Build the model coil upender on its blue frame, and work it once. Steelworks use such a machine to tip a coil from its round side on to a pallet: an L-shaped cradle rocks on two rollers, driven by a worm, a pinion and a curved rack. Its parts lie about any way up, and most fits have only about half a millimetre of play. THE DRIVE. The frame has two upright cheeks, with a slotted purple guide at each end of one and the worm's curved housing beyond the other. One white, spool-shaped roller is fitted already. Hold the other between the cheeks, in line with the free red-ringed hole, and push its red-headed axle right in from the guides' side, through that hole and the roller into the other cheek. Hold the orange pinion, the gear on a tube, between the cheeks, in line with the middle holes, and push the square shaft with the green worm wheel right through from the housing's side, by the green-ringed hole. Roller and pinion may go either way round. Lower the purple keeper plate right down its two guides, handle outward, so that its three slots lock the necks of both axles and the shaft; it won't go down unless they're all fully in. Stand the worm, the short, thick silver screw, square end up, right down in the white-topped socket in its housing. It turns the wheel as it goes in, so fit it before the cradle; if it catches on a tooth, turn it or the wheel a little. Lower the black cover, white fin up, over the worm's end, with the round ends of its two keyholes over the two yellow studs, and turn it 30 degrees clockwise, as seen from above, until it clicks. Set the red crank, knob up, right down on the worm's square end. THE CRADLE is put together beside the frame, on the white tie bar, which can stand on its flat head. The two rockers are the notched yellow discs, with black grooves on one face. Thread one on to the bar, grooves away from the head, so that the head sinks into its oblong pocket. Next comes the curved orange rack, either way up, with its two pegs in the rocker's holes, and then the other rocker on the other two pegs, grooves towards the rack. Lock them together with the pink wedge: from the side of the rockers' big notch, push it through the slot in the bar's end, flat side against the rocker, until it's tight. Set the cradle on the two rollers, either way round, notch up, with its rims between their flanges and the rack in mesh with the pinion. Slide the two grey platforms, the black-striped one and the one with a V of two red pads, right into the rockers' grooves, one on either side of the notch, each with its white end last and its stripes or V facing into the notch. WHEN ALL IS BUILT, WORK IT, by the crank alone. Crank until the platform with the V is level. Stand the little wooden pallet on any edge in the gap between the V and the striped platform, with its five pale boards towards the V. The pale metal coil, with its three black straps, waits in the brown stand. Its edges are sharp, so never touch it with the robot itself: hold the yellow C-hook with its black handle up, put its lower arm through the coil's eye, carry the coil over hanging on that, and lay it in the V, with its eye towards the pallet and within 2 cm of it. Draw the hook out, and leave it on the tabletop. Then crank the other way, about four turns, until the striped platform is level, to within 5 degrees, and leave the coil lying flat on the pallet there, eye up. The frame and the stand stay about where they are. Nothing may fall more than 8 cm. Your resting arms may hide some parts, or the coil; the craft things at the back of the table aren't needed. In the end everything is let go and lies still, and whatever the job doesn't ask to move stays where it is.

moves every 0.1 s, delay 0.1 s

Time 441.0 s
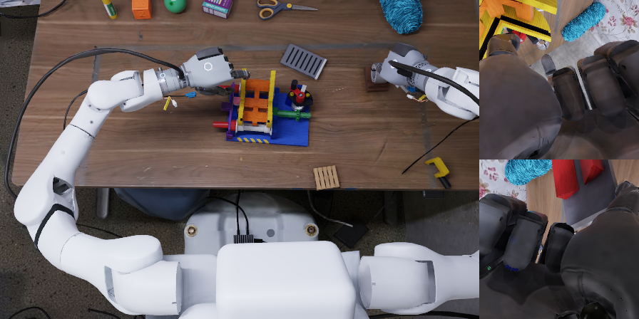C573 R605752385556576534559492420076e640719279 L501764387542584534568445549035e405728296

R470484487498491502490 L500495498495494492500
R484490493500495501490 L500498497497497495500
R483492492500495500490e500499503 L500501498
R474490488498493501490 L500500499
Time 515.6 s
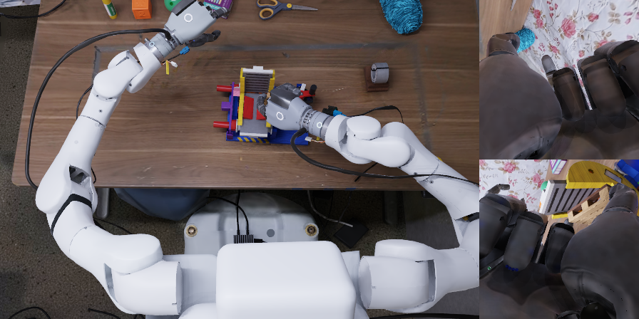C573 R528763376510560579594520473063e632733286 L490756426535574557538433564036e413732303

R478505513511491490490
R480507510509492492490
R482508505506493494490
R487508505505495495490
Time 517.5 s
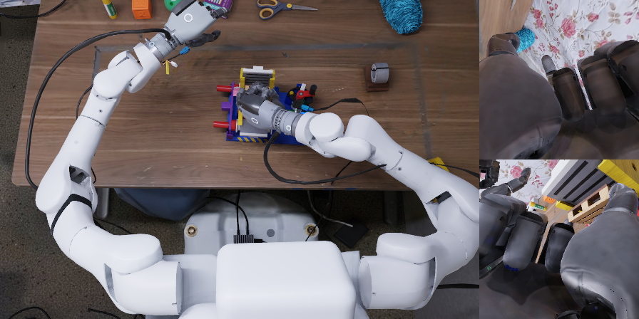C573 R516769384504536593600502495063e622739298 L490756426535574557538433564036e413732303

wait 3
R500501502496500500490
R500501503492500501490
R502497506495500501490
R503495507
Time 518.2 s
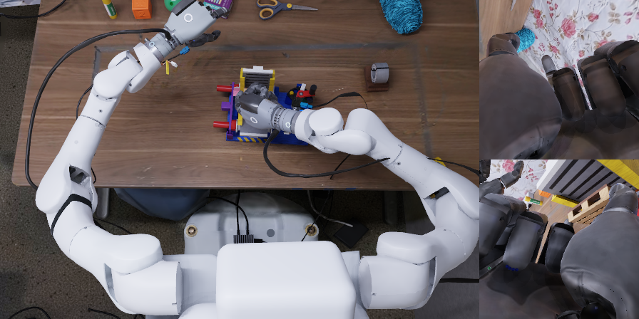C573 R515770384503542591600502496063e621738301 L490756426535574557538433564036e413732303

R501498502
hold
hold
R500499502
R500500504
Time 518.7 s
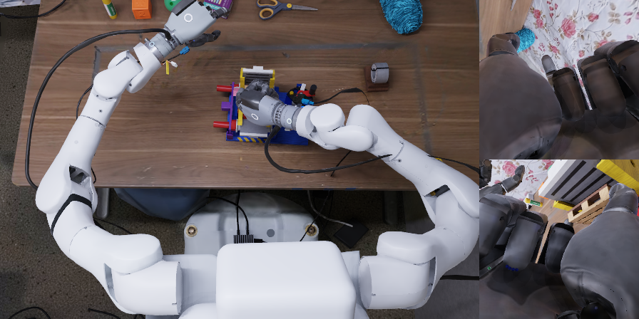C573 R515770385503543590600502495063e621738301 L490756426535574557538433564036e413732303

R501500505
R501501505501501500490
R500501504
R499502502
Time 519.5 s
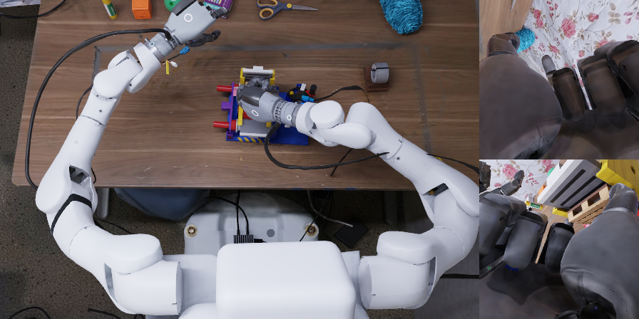C573 R516770388504542591600502495063e620738302 L490756426535574557538433564036e413732303

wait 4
R500501501
hold
hold
hold
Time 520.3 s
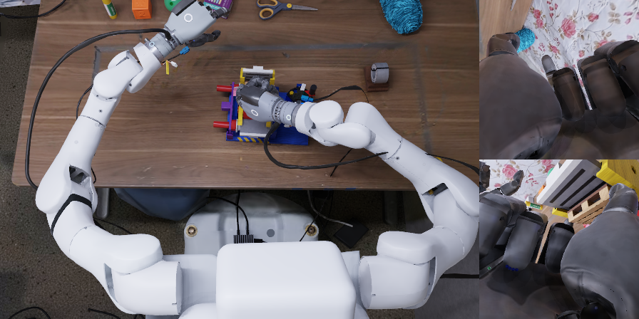C573 R515771388504542591600502494063e620738302 L490756426535574557538433564036e413732303

hold
R500501500499500500490
R500503500
R500504500
R500504500
R500504500
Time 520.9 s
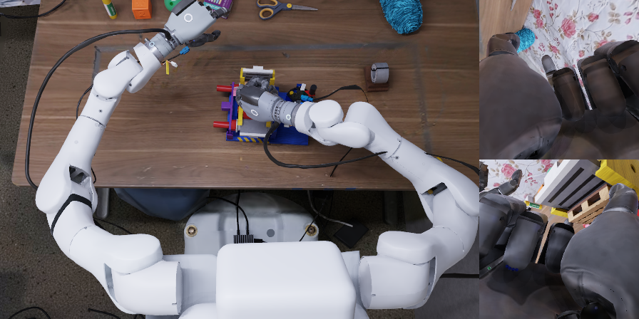C573 R515771388504543590600502495063e619738302 L490756426535574557538433564036e413732303

R501505500
R501506499
R501507499
R501508500
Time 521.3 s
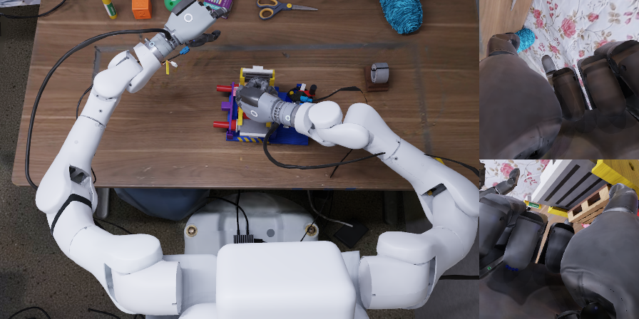C573 R515773388504542590600502495063e619739302 L490756426535574557538433564036e413732303

R501508500
R501507499
R501506499
R501505499
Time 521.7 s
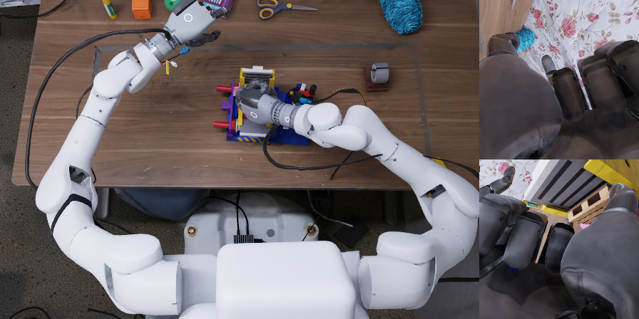C573 R515775388504542590600502495063e619739301 L490756426535574557538433564036e413732303

R501503499
R501502499
R501502499
R501502499
R501502499
R501502499
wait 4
R501501500499499500514
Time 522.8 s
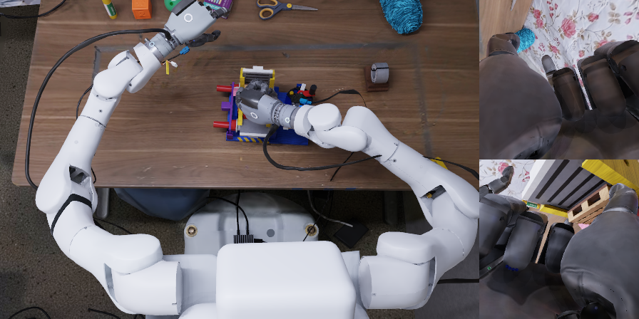C573 R515776388504542590600503494063e619739301 L490756426535574557538433564036e413732303

R501501500499499500505
hold
hold
hold
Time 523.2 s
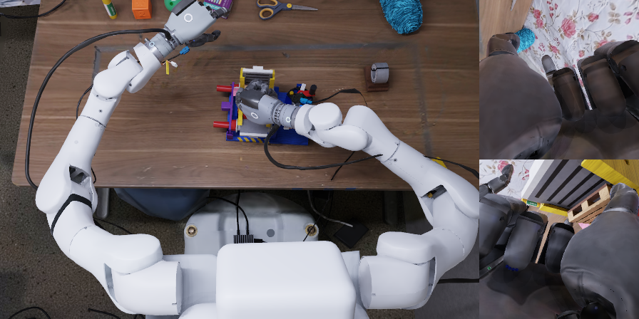C573 R515776388503543590600503496064e620739301 L490756426535574557538433564036e413732303

hold
R501500501500500500514
R500500500500500500514
R498498500501500501507
R497497500
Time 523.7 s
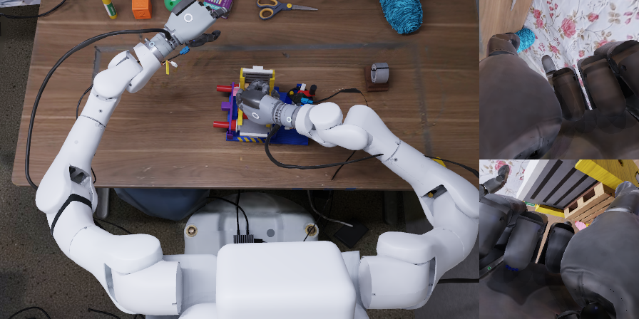C573 R516777388503544590600502495076e620739301 L490756426535574557538433564036e413732303

R497496500
R497495501
R497495501
R498497501
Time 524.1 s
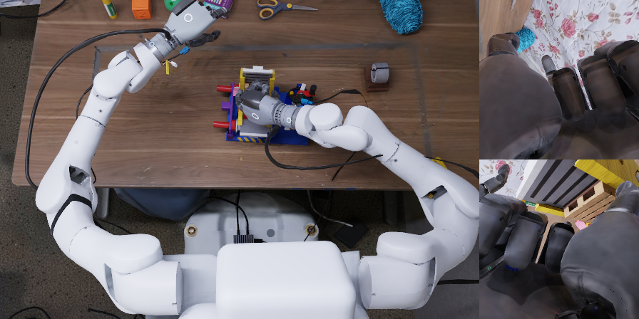C573 R516777388503544590600502495076e620739301 L490756426535574557538433564036e413732303

R498497501
R498491496
R497485492
R497473485
R498464479
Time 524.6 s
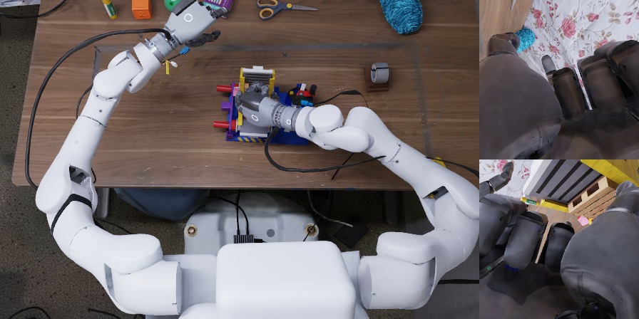C573 R515774385503544590600503495076e621739300 L490756426535574557538433564036e413732303

R498473488
R500487499
R501495502
R500496502
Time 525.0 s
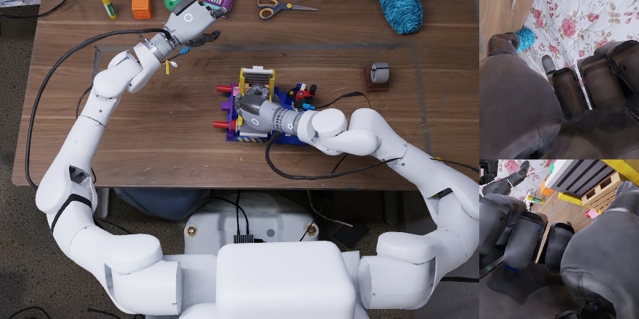C573 R515767380503544590600503496076e622737300 L490756426535574557538433564036e413732303

R499496501
R499496501
R499496501
R499496501
R499496501
R499497501
R499498501
hold
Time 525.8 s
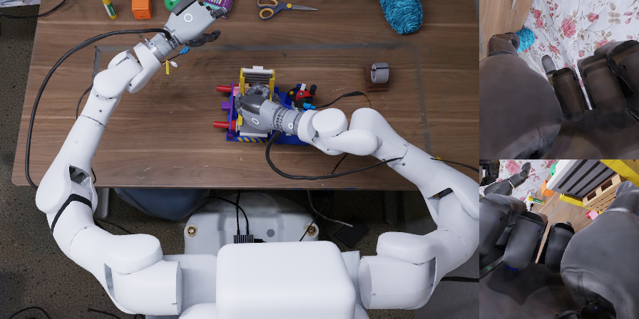C573 R515766381503543590600503495076e622737300 L490756426535574557538433564036e413732303

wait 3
R514503496498505506500
R527507490497510512500
R536514486496512513495
R536516483495511514495
R536515483495511514495
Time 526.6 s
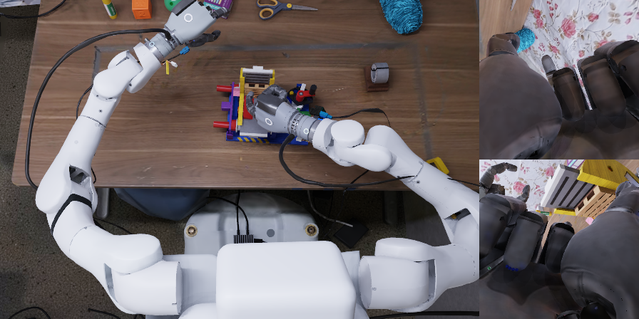C573 R523766379506546589597517484076e629736288 L490756426535574557538433564036e413732303

R537516483495511513500
R536517482495511514500
R536517482495511514500
R536518482494511513495e502496453
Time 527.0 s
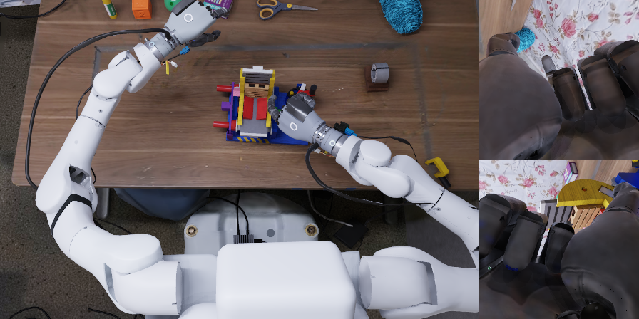C573 R539769374509553584586539466071e638727267 L490756426535574557538433564036e413732303

R536518483494511513495e495508449
R537516484495512515500
R538515485495513514500
R537515484494512514494
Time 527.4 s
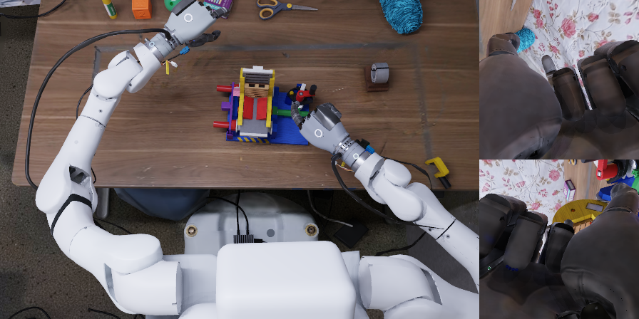C573 R552774369510561579570552451066e638727250 L490756426535574557538433564036e413732303

R536513484495512514494
R536512485496512514500e486505461
R535513485496512515500
R536513486496512515495
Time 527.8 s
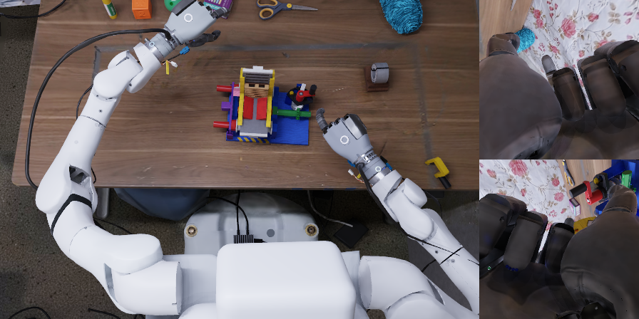C573 R564777365509567574551560439060e635728236 L490756426535574557538433564036e413732303

R536512486496512514495
R536511486496511514495
R535511486496511514500
R535512486496511514500
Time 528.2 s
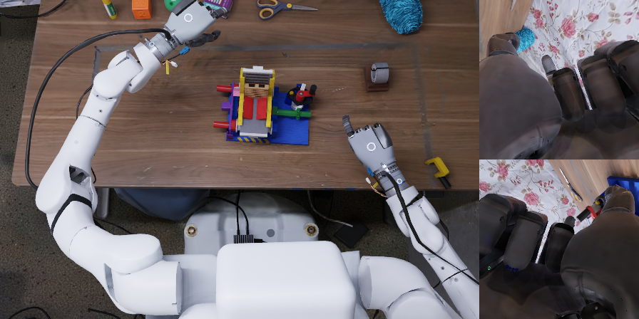C573 R580781360505573568523565428052e629729223 L490756426535574557538433564036e413732303

R534511486496511514500
R534511486496512514495e484502480
R534510486496511514495e484503482
R534510486496511514500
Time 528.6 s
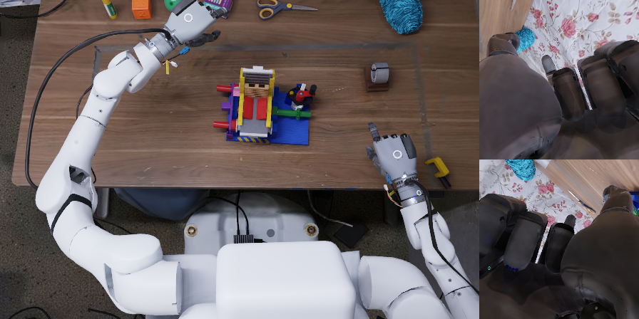C573 R593784356500577563500563423048e625729216 L490756426535574557538433564036e413732303

R535509487496511514500
R534510486496511514494
R534509486497511513494
R534509486497511514500
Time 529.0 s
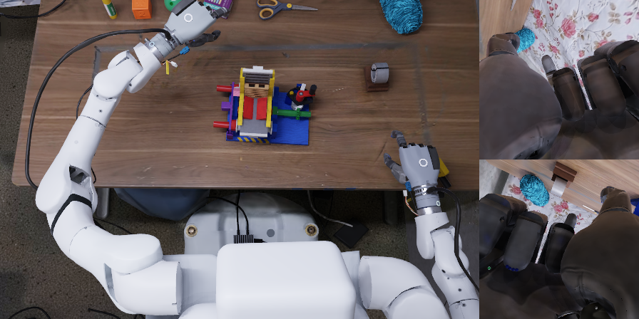C573 R608788351492581559472555421042e620729210 L490756426535574557538433564036e413732303

R534509487496511514500
R534510487496511514500
R533509487496511514500e489504493
R534510486496511513500e489505494
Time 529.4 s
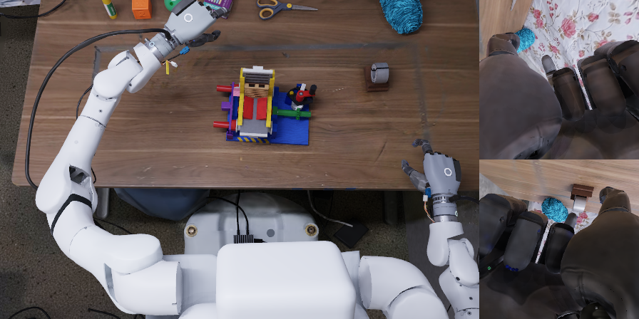C573 R620791347485581556451543424040e617729208 L490756426535574557538433564036e413732303

R534507488497511514500
R534507488497511514500
R534508488497511513500
R531507488497510512500
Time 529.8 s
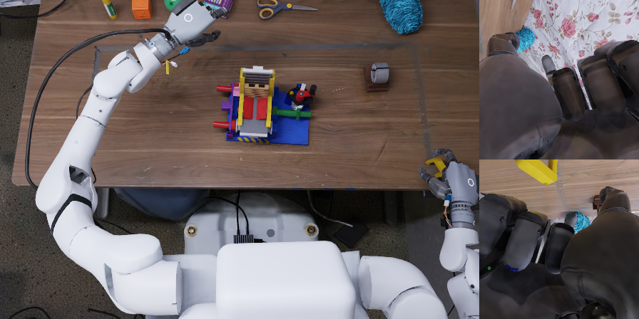C573 R636795342476581554430524433040e614731206 L490756426535574557538433564036e413732303

R526506490497509510500
R521504493498507508500
R512502496499504505500
R511502497499503504500
